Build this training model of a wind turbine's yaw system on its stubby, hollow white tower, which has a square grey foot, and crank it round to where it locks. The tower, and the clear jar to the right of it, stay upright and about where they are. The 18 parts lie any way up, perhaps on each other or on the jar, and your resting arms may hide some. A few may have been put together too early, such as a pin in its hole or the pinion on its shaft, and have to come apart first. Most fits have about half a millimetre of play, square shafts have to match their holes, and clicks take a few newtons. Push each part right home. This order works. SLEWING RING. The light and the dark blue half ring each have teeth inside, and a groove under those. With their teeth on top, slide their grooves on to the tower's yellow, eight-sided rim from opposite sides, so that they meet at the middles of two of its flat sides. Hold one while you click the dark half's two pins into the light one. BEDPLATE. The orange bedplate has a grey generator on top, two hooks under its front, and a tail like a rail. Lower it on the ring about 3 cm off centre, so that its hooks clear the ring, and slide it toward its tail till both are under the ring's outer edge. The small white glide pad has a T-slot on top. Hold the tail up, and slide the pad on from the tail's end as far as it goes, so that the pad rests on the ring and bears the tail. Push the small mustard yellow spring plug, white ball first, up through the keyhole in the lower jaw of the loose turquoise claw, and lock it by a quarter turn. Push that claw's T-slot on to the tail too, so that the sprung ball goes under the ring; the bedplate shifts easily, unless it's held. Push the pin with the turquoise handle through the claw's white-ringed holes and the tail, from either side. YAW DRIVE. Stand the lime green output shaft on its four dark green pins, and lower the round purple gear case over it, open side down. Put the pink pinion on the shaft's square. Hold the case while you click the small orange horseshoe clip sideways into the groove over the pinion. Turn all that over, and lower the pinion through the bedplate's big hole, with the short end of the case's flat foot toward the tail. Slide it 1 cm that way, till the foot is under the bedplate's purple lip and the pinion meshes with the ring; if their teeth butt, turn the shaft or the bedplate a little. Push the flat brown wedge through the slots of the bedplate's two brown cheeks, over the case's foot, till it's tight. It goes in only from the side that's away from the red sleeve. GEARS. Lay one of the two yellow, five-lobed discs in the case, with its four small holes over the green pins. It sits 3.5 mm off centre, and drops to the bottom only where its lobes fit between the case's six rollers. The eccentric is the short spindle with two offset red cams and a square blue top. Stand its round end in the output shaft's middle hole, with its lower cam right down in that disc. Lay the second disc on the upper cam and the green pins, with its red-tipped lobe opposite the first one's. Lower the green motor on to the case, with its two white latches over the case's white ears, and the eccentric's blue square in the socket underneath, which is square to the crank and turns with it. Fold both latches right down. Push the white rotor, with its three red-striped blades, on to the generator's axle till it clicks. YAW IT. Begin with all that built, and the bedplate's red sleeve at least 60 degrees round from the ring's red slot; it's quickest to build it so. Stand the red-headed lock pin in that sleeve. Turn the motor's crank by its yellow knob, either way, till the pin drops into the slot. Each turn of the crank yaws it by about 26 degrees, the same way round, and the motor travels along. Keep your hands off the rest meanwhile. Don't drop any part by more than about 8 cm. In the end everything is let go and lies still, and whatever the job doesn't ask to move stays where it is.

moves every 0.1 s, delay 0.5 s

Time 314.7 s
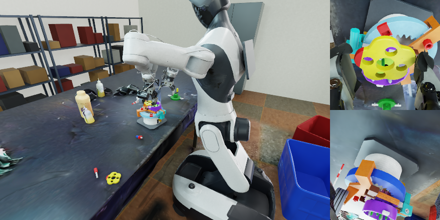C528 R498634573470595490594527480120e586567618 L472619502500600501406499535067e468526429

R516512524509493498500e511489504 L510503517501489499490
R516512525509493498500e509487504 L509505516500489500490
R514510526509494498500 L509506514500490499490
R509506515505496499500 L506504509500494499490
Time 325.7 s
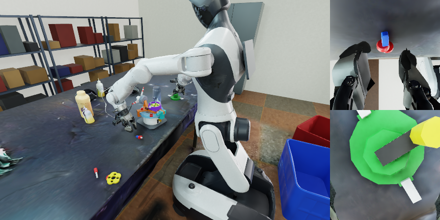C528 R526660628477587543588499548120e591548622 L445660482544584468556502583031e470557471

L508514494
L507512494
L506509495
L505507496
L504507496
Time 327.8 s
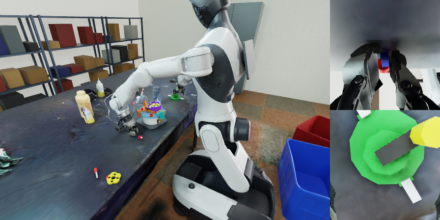C528 R526660628477587543588499548120e591548622 L450670479544584468556502583009e471561470

L500492500
L499485499
L498479499
L496472502508502500492
L494469505516504501492
L493466507519504501492
L495465509519504501492
L496466510519505502492
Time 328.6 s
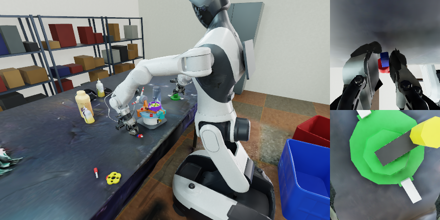C528 R526660628477587543588499548120e591548622 L450666479544584468556502583009e469556469

L497466510519505503492
L498467511519505504492e502472459
L498467512518505504492e504477457
L501467517519505504492
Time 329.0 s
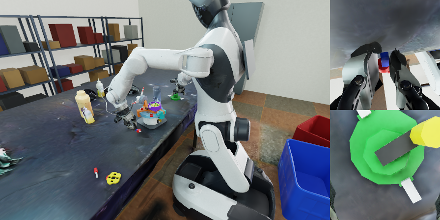C528 R526660628477587543588499548120e591548622 L448655481542589484561486578009e466540460

L501467518519505505492
L503468517519505506492
L504470517518505507492
L507471519518505507492
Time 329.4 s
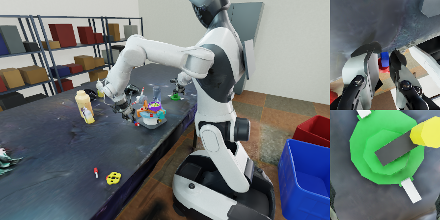C528 R526660628477587543588499548120e591548622 L447642484537593504568470567009e466527446

L508472520518505507492e513498464
L511474521517504508492e513502464
L512475524518504509492
L515477525518504510492
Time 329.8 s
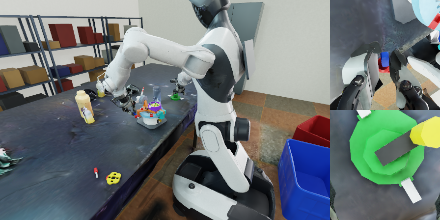C528 R526660628477587543588499548120e591548622 L447630491530592526575460552009e469521432

L516479525517504510492
L519482525516504510492
L520484525516504510492
L523487524516503511492
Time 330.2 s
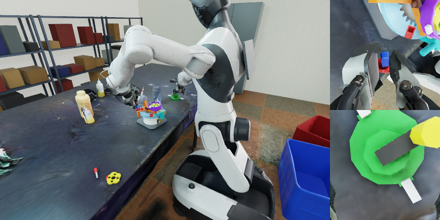C528 R526660628477587543588499548120e591548622 L450621498522586546583459537009e474520419

L524490523515503511492e507518483
L528495521515502511492e505519487
L529498521515501512492
L533503516514502512492
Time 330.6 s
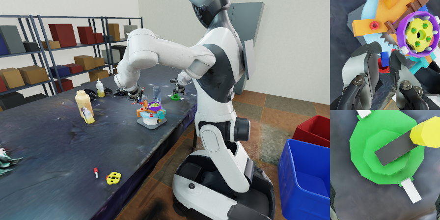C528 R526660628477587543588499548120e591548622 L456613508512575564591465523009e478522410

L533507511513502511492
L523508505507501505492
L520510500505500505492
L516508498507500508492
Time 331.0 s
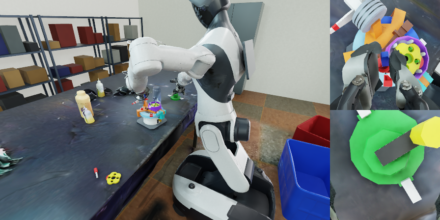C528 R526660628477587543588499548120e591548622 L462610516503563578596477515009e481528404

L520511496506501506492
L514509497504500504492
L508509499e498509502
L504509500e498508502
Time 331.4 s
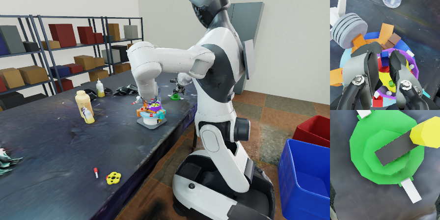C528 R526660628477587543588499548120e591548622 L473612522494547588599492511009e479532405

L500508500
L500507500
L500507500
L500507500
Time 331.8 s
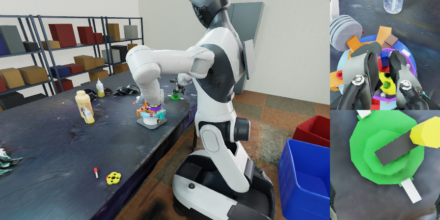C528 R526660628477587543588499548120e591548622 L478615521490540591599500511009e478535407

L500505500
L499502501
hold
hold
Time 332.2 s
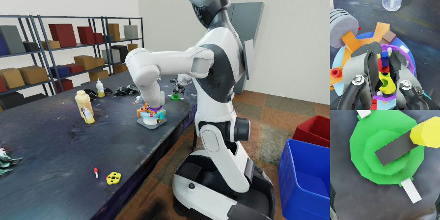C528 R526660628477587543588499548120e591548622 L479618521490540591599499511009e477537408

hold
hold
L500501500501502501492
L500502500501503501492
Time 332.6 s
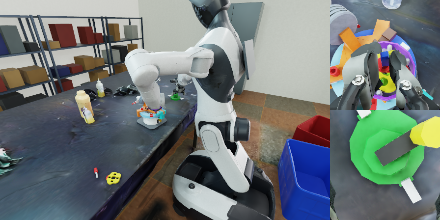C528 R526660628477587543588499548120e591548622 L479620521491540591599499511009e476538409

L500504499500504501492
L500504499500505501492
L499506499
L499507499
L501506499
L500505500
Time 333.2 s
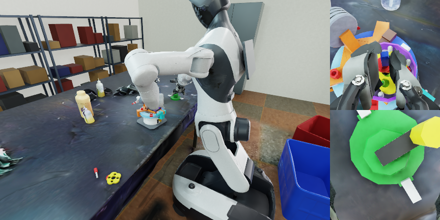C528 R526660628477587543588499548120e591548622 L479620521493539592600500508009e475538410

L500505500
L500506500
L500506500
L500503500
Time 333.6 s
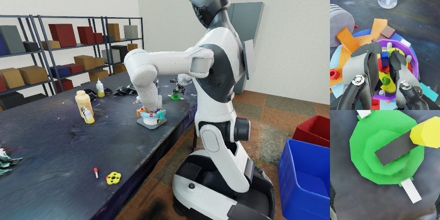C528 R526660628477587543588499548120e591548622 L479622521496539592600501504009e474538411

hold
hold
hold
L500501500500500500514
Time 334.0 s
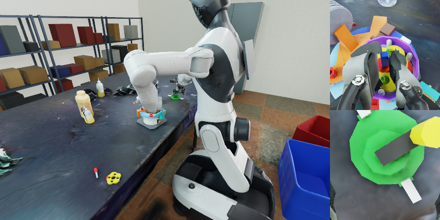C528 R526660628477587543588499548120e591548622 L479624521496539592600501504009e474539413

L500501500500500500511
L500501500500499500508
hold
hold
hold
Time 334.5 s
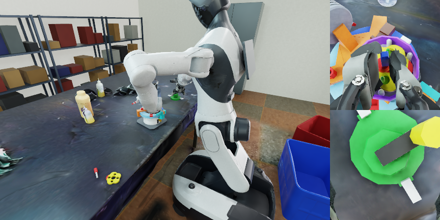C528 R526660628477587543588499548120e591548622 L479625521496539592600501504009e473539413

L500494495
L500490491
L499481482
L500474476
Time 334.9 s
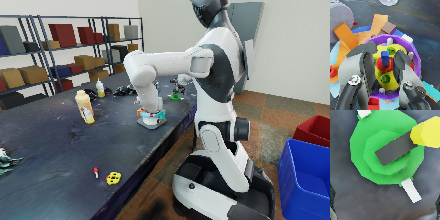C528 R526660628477587543588499548120e591548622 L479625521495539592600501505018e474539412

L487489476497499499500
L475507480494498498500
L470517482492498498500
L476522482491498498540
L479526481491498498540e499503501
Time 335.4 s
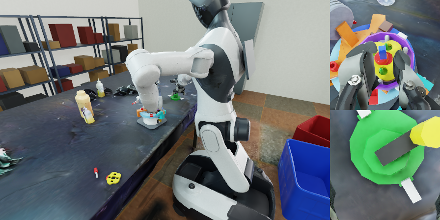C528 R526660628477587543588499548120e591548622 L480620515496539592600501504018e478537406

L482528481491499498540e497504503
L483529479491498498540
L485529478490498498533
L487528477491498498519
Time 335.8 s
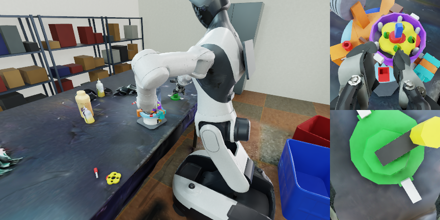C528 R526660628477587543588499548120e591548622 L474621508497546589600498504018e485536398

L487526475491499498506
L487526473490499497500
L487526473490498498500
L487524471490498498500
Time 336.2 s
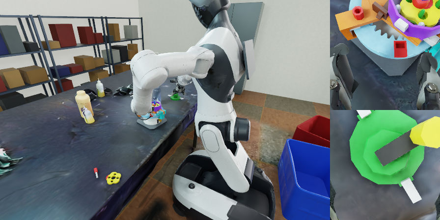C528 R526660628477587543588499548120e591548622 L466633500497558581600495507081e483537399

L488523469490499498500
L487521470491499499500e501505498
L488520469491498499500e503505496
L487518467491497498500
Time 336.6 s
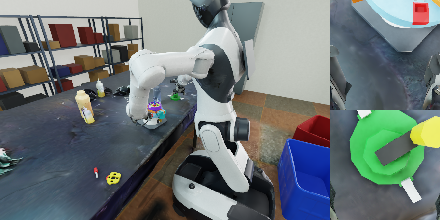C528 R526660628477587543588499548120e591548622 L461642492499567574599493509093e482537401

L487517467491498498500
L487515466490498499500
L488514465490499499500
L487512466491499500500
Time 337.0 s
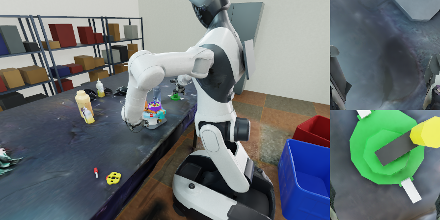C528 R526660628477587543588499548120e591548622 L457652479500577564599491511093e481538402

L486510465491498500500e505503494
L487508464491498499500e506503493
L486507464491498500500
L486505464491498500500
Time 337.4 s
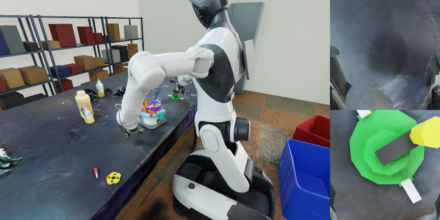C528 R526660628477587543588499548120e591548622 L452658466501585553598490514093e481539402

L487503464491498500500
L486502464491498500500
L486500464491498501500
L485498463491498501500
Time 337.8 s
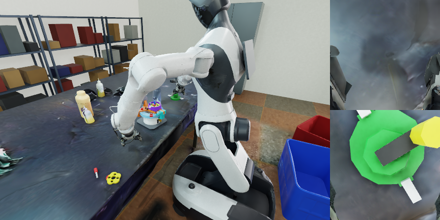C528 R526660628477587543588499548120e591548622 L448662452501591542598491517093e482539400

L486497464492498500500
L486495464492498501500e508502492
L487494462491498501500e510503490
L488493465492498501500
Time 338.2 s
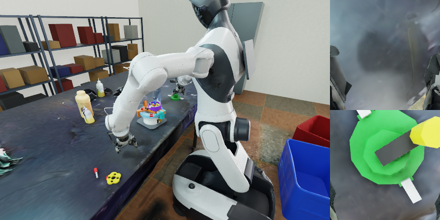C528 R526660628477587543588499548120e591548622 L443663439501595530598493520093e483539399

L488492465492499501500
L489491465493498501500
L490492468493498502500
L494495478495499501500
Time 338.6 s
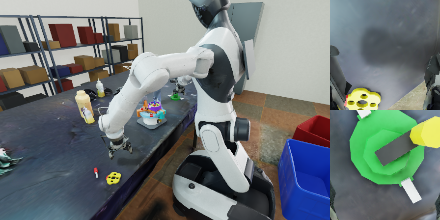C528 R526660628477587543588499548120e591548622 L438662424501598518597495522093e485539397

L498498482497499501500
L499500481497499501500
L500502481497499501500
L500501485497499501500
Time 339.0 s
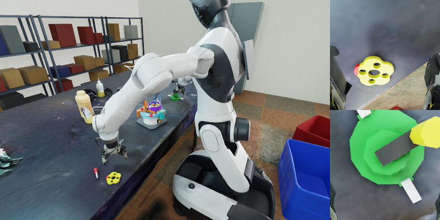C528 R526660628477587543588499548120e591548622 L434658411500600507597499524093e488539395

L501501488
L501501489498499500500
L500501490
L501501490498500500500
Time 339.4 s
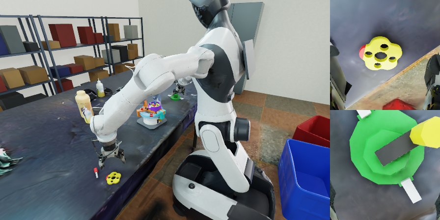C528 R526660628477587543588499548120e591548622 L433658403498600502597501524093e489539393

L501501491
L501501492498499500500
L501501494
L500501496
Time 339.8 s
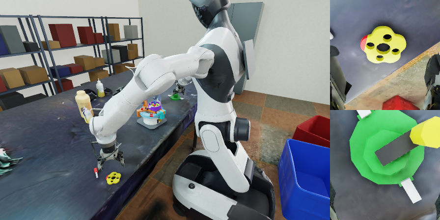C528 R526660628477587543588499548120e591548622 L433658400498600500597502525093e490540393

L500501498
hold
hold
hold
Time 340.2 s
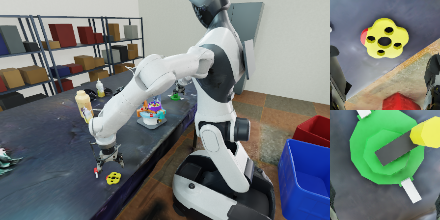C528 R526660628477587543588499548120e591548622 L433658397498600497597503525093e490540393

R498505503 L500506499
R497510505 L500512499
R497514507 L501516498
R498514506 L502516497
R498512506 L502514497
R498510504e488501498 L501511497
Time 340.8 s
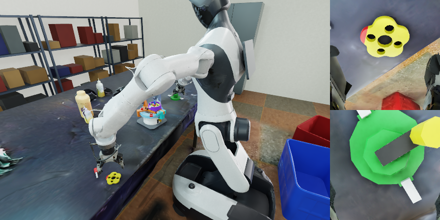C528 R526660628477587543588499548120e591548622 L434658396498600497597503525093e490540393

R499508504e488499498 L500509497
R499506504 L500508498
R499504504 L500506498
R499505502 L500505499
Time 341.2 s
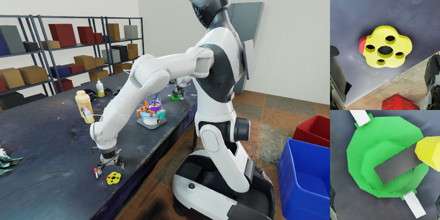C528 R524665630477587543588499548120e588550622 L433664397498600498597503526093e485540397

R500506502 L500505499
R500505502 L500505500
R500504501 L499503500
R500502500501500500460 L499501500501500500460
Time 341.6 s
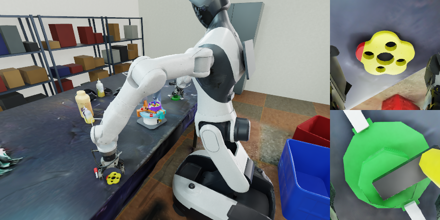C528 R523668632477587543588499548120e584550621 L433668396498600497597503525093e482542401

R500501500501500500460 L499500500501500501460
R500501499500500500460 L499500500500500500460
R501501499499500500460 L500500500500500500460
R501501499500500500460 L499500500500500500460
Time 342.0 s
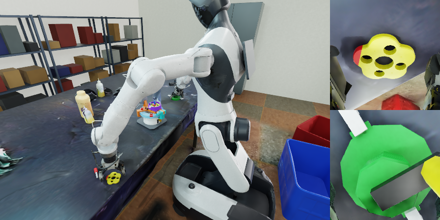C528 R523670633477587543588499548120e583551621 L434670396498600497597502525093e481543402

R501501499500500500460 L500500500500500500460
hold
hold
hold
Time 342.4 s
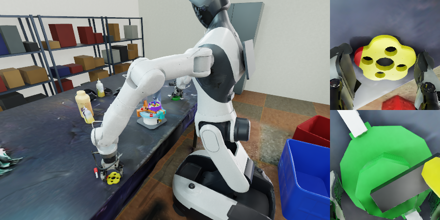C528 R523670633477587544588499548104e583551620 L434670396498600497597503526068e481543402

hold
R500497499 L500496500
R500493499 L500492500
R500485500 L499485501
